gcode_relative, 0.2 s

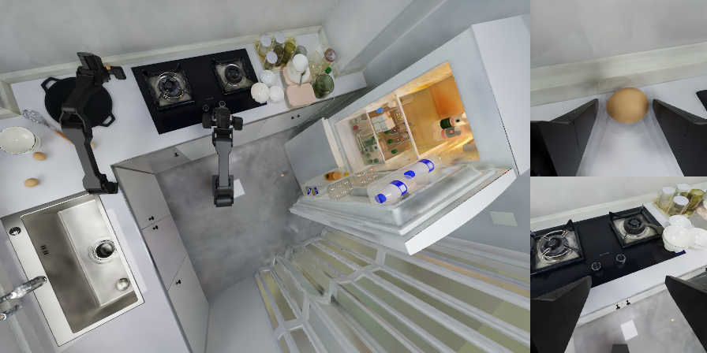R 350 -306 280, 75 -1 -66, 0 -100 1, 86. L 677 324 28, 73 13 -67, 16 -99 -1, 64. Camera -12 -295 1115, 6 -26 -96, -3 -97 26

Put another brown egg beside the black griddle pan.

T2 G91 G1 X-31.9 Y10.0 Z22.0 A0.0 B0.2 C1.1 S65.6
